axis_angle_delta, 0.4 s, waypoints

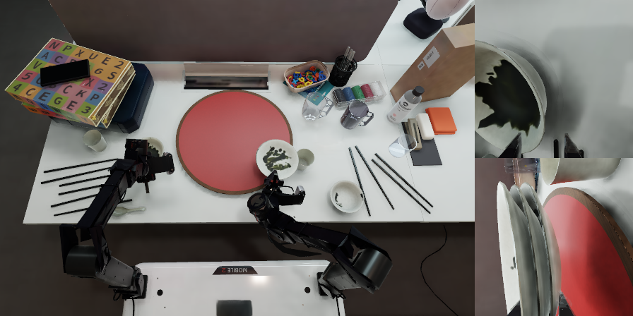R 334 -141 103, 91 -22 -36, -36 3 -93, 18. L 385 294 71, 42 8 -90, -89 -15 -43, 26. Camera 3 1 1024, 39 -2 -92, -2 -100 1

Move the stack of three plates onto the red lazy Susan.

right position: 4.2 3.8 -1.6; rotation: 0.74 0.04 0.67 2.3; gripper: 0.0
left position: 0.0 0.0 0.0; rotation: -0.56 0.08 -0.83 0.5; gripper: 2.6
